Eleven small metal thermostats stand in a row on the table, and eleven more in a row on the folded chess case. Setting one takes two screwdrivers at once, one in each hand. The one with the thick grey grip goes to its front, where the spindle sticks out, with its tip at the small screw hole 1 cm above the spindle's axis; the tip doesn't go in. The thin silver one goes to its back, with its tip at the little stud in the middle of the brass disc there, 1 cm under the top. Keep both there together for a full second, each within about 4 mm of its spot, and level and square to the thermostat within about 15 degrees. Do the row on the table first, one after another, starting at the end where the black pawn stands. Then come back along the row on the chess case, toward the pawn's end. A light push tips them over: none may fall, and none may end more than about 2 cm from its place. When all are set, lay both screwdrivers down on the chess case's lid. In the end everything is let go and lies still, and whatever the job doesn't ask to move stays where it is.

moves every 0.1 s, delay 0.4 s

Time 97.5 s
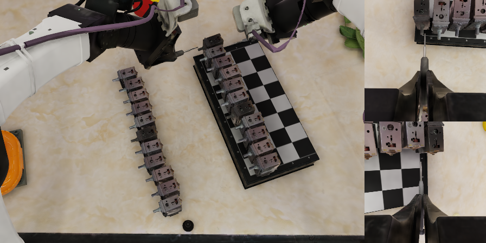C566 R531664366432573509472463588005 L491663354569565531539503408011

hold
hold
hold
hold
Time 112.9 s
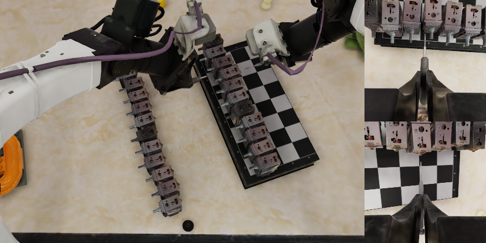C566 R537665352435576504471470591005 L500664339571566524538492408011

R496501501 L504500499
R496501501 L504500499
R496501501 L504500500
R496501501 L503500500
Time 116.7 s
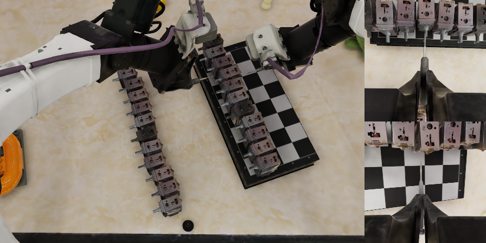C566 R538667350436577502470473591005 L499663337571568519536489407011

R501496488 L498491495
R501496488 L497494493
R501495490 L497494493
R500495494 L497495493
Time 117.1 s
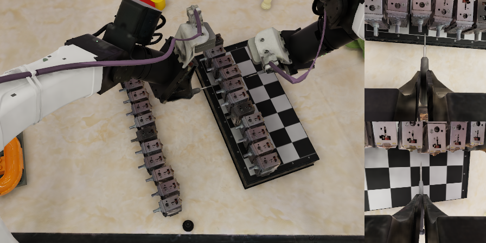C566 R538666348436577502470472591005 L500666335572567520539485409011

R499498496 L498497495
R499501497 L499501496
R499502498 L500503498
R499502499 L500504499
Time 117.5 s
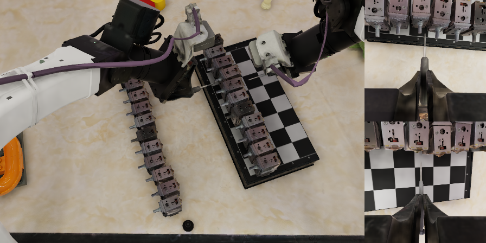C566 R538666346436577502470473591005 L500664335572566521539486409011

R498501499 L500503499
L500502500
L500502500
L500502500
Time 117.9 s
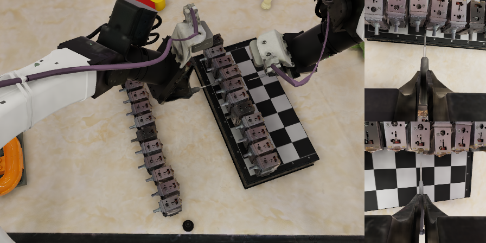C566 R538665346436576501470473592005 L499664334572566521539486409011

R500502501 L500502500
R500502500 L500502500
R500502500 L500502500
L500502500
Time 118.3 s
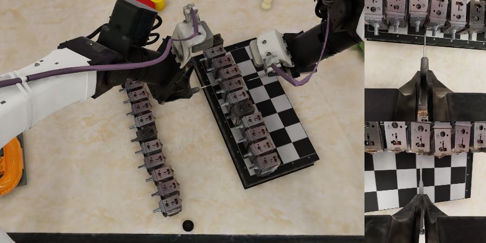C566 R538665345435576501471474592005 L499664334572566521539486409011

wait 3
R499501500 L503502498501500501490
R497501500500499500496 L506501496501501501490
R496501499 L509501495502502501490
R495501499500498500496 L510500496
R494500499 L508500498
R493500499 L506500500503500500490
R493500499 L505500501
R494500499 L504500502
R495500499 L502500502
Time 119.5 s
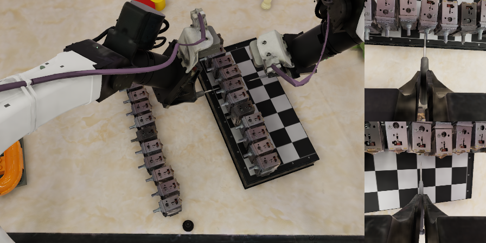C566 R538665345435576501471474592005 L502664331573566519537487408011

R495500499 L500501502
R496500500 L499501502
R497500500 L499501502
L499501502
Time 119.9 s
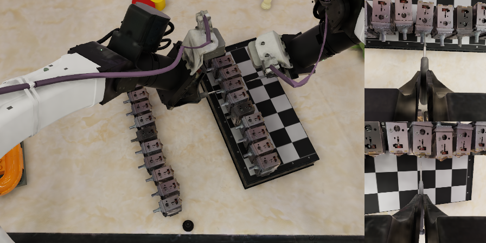C566 R537665345435576500470474592005 L504663331573566520536488407011

hold
hold
hold
hold
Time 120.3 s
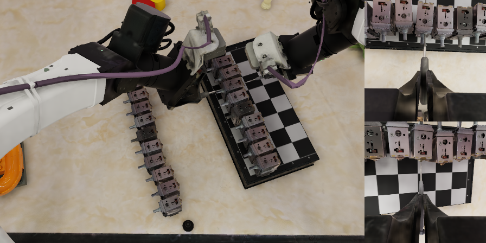C566 R536665344435576500469474591005 L504664331573566520536489407011

hold
hold
hold
hold
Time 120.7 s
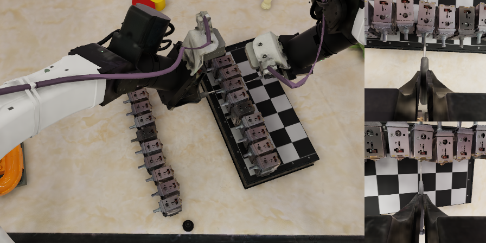C566 R536665344435576500469474592005 L504664331572566521537489408011

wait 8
R504499502 L493496498497503501490
R507499503501500500496 L486492497495505502490
R510500498 L484491493493505502490
R513500494500501499496 L486488493493504500490
R513500487499501499496 L494490490495501498490
R513500481497501498496 L500492486495499496490
R510499479497501498496 L506494488498498495490
R507495482 L510498489500496494490
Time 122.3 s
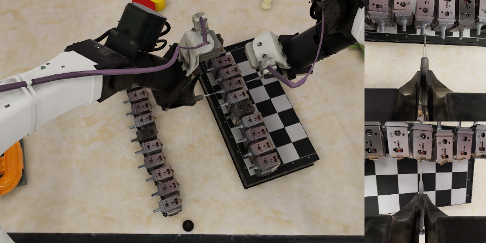C566 R536665345435576500469474592005 L500665330571568517536486408011

R507493486 L511497495501497494490
R507494488 L511494498502499495490
R507496490 L509489503503499496490
R507497490 L506488504503500497490
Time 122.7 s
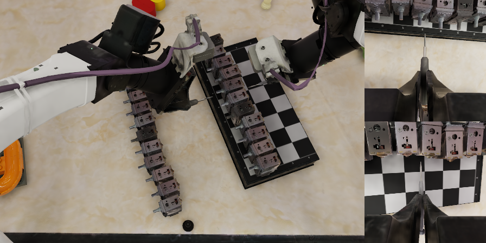C566 R538667342435576498470477593005 L498665328571569516538481410011

R507497491 L505490502503500498490
R507496491 L504491502
R506496493 L504491502
R505497495 L503492501
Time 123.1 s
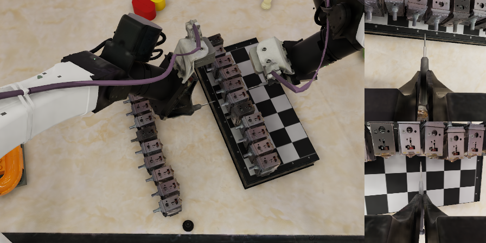C566 R538666341435576498470477593005 L500667326572567517540480410011

R504500498 L502494502
R504503498 L501497502
R502504499 L501498502
R501503500 L501499502
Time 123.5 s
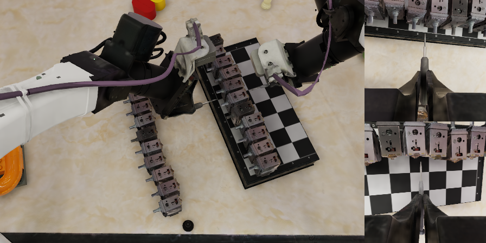C566 R538665340435576499470476592005 L501665326573566517539480410011

L501499502
L501499501
L501499501
L501498501
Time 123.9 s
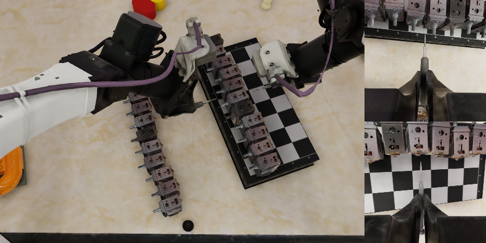C566 R539665339436577499471477593005 L501665326573566518539481410011

L501499501
hold
hold
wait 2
R498501499500499501496 L503501498
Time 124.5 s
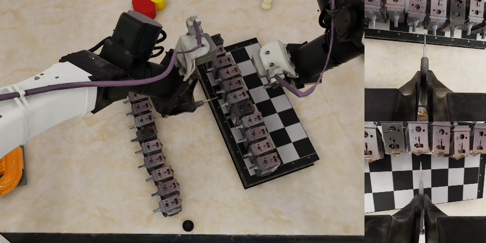C566 R540665339436577499471477593005 L501664327573566518539481410011

R496501499 L506500497501501500490
R495501498500498500496 L509500495502502501490
R494501497 L510500495502502501490
R494501497 L508500497502502501490
R494501497499498500496 L506500499
R493501497 L504501500502500500490
R494501497 L502502500
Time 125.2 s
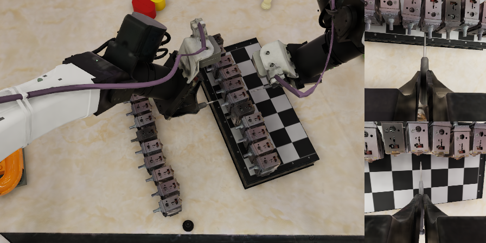C566 R540665339436577499470477593005 L503664325573566518538482409011

R495501498 L501502500
R495501499 L500503500
R495501499 L499504499
R496501499 L498504499
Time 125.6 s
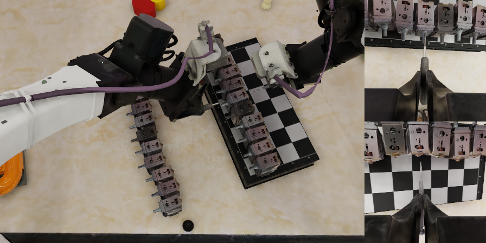C566 R539665339436577499470477592005 L505663324574565518536484408011

R497501500 L499504499
L498504499
L498504499
L498504498
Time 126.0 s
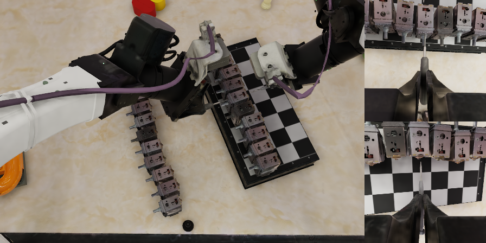C566 R538665339436577498469477592005 L506663325574565519536485408011

L498504498
R500498501 L498504498
R500498501 L498504498
R500498501 L498504498
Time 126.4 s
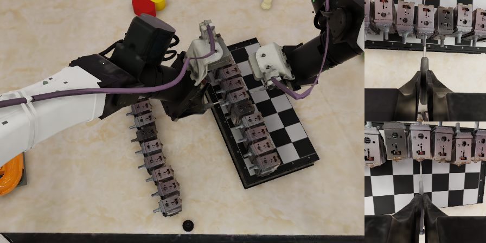C566 R538666338436577497468477592005 L506663325574565519536485408011

R500498501 L499503498
R500498501 L499502499
R500498501
R500498501
R500498501
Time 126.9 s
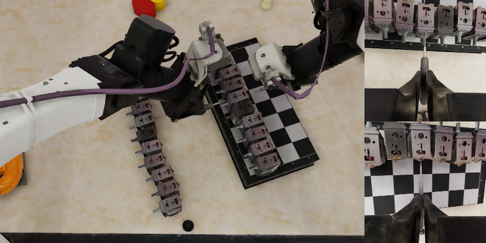C566 R538666338436577497468477592005 L506663324574565519537485408011

R500498501
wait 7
R503499501 L494496499498503502490
R507499502 L487493498495505503490
R510500497 L485492494493505502490
R513501492499502500496 L487490493493504500490
R513502486 L493493491493501498490
R513502479497502499496 L499495487493499496490
R509501479497501500496 L505497489496497495490
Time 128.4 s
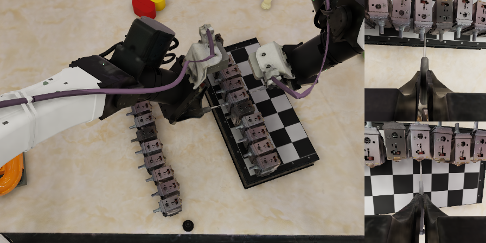C566 R538665338436577497468477592005 L504664323572567516536483408011

R507499483 L509500490498496494490
R505500488 L509498495500497495490
R505502490 L510494499501498495490
R504502491 L507490502502499496490
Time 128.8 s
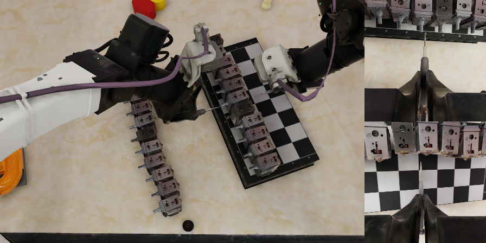C566 R540666336437577497469479593005 L502664322572568513536478409011

R504501492 L504491502502499497490
R504502492 L503492501
R503500493 L502493500
R502499496 L502494500
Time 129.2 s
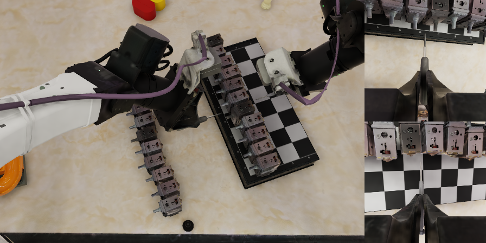C566 R541665335437577496469479593005 L503666320573567513539475411011

R500499498 L501495500
L501498499
hold
hold
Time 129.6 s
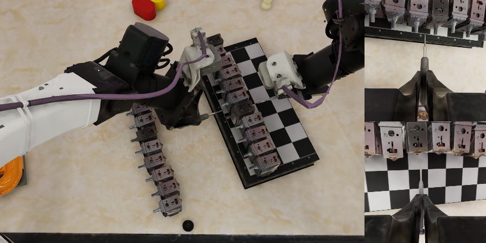C566 R542666333437577496470480593005 L503665320574565514539475411011

hold
R497501500 L503501499501501501490
R496500499 L506500497502502501490
R494500498500499500496 L508500496503502501490
R494500498 L510499496503502501490
R494499499500499500496 L508499498503501500490
R493499499 L507499499503501500490
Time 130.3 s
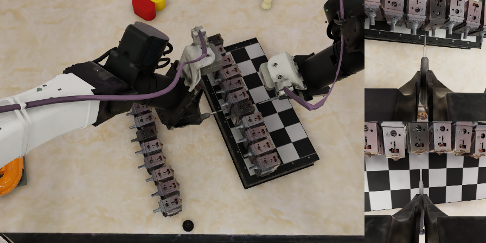C566 R542665332437577496470480593005 L504664320575565515539476411011

R493499499 L505499501
R493499499500498500496 L503500501
R494499500 L502500501
R495499500
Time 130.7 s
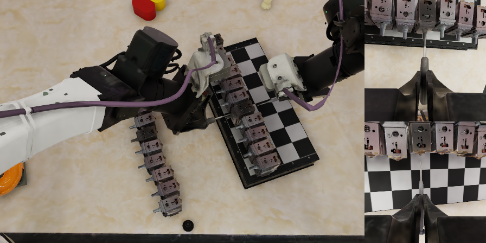C566 R542666332437577496469480593005 L507664317574565514537478410011

R495499501
R495499501
R496499501
R498499502
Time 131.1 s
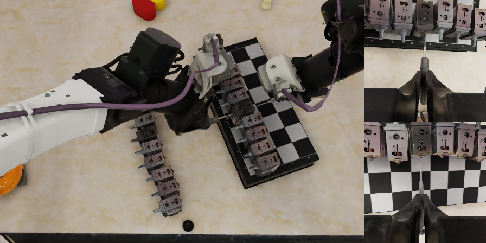C566 R541666332437577495469480593005 L508664317575565515536479409011

R499499503
R500499503
R500499503
R500499503
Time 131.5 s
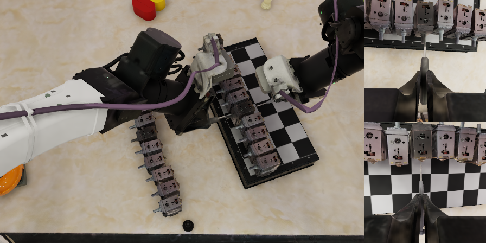C566 R540666331437577494467480592005 L508664318575565515536479409011

R500499502
hold
hold
hold
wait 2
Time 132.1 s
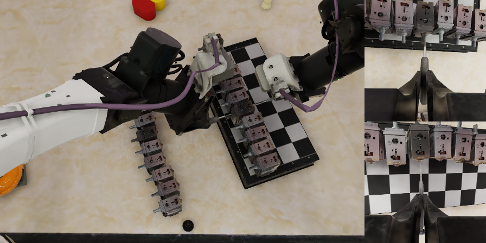C566 R540665332437577495467479592005 L508664318575565515536479409011

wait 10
R505500501501501500496 L494496499498503502490
R511500503 L488493498496505503490
R515500498500502500496 L485492495493505503490
R517500493 L486491493492505501490
R516500486499502499496 L490496491491502499490
R513500480498500499496 L496500488491500498490
R509500478 L505501490494497496490
R507497482 L510505492496495495490
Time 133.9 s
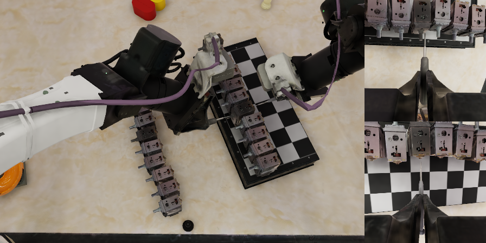C566 R542665332437577495469481593005 L506663317574567512535478409011

R506497487 L508504494498495496490
R505498490 L506500496500497496490
R505499492 L503496500501498497490
R505500492 L500496502
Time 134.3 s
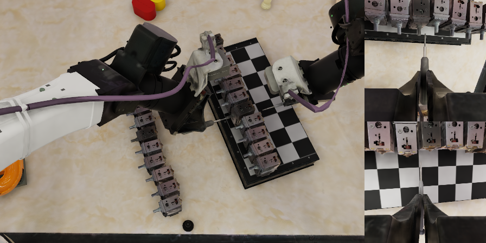C566 R544666329437578494471484594005 L506663315574567509536472411011

R505499492 L499496501
R505499492 L498497501
R504498495 L497497500
R503498498 L498497500
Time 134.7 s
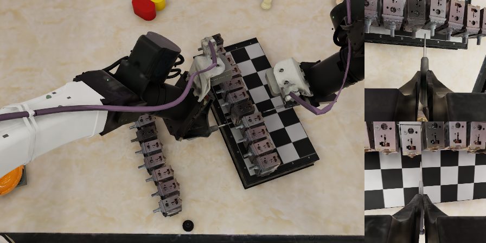C566 R545666328437578494471484594005 L508665314575565510537470412011

L498497500
R501502499 L499498501
R501502499
R500502499
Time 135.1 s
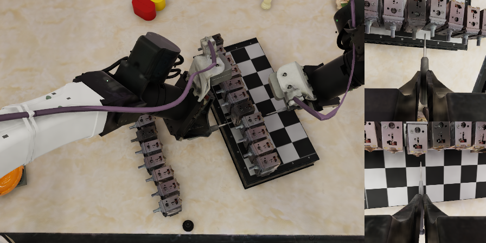C566 R546665326437578494470483594005 L508665314576564510537470412011

hold
hold
hold
hold
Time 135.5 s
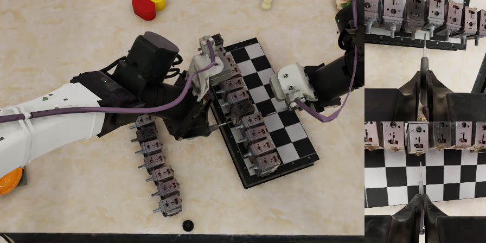C566 R546665326437578494469482594005 L508664314576564511537470412011

R498500500 L503501498501501501490
R497500500499500500496 L506501496502501501490
R496500499499499500496 L509500495503501501490
R495500499 L511500494504502501490
R494500499499499500496 L511500494504502501490
R493500498 L509499496503502501490
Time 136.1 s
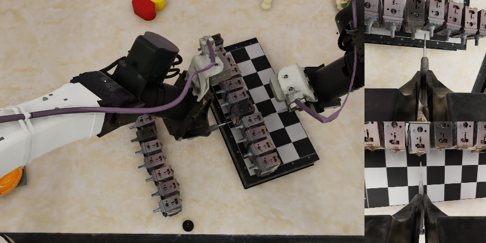C566 R546665326437578494469483594005 L508664314576564511538471412011

R494500499499498500496 L507499498
R495500499 L506499499
R496500500 L505499499
R496500500 L505499500
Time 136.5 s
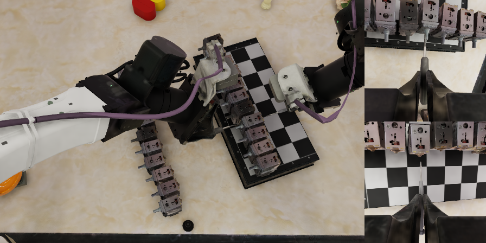C566 R545665326437578494469483593005 L510664312575565512537473411011

R496500500 L505499500
R496500500 L504499500
R497500500 L504499500
R498500501 L504498500
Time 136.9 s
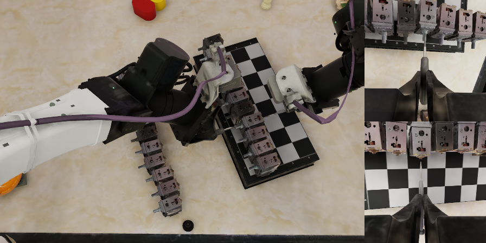C566 R545665325437578493468483593005 L511664312575565512537474410011

R499500502 L504499501
R500500503 L503498502
R500500503 L502498502
R500500503 L502498503
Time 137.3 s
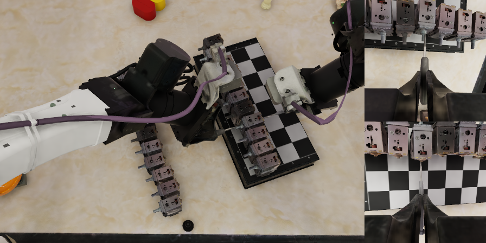C566 R544665325438578492467483593005 L511664311575565512536475410011

L502499502
L502499502
hold
L500502500
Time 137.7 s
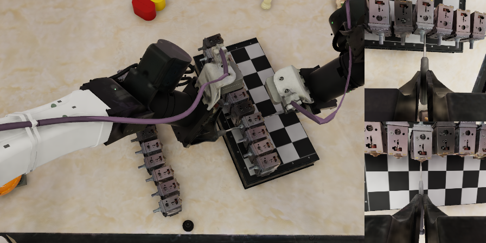C566 R544665325438578492467484593005 L511664311575565512536475410011

L499502500
hold
hold
hold
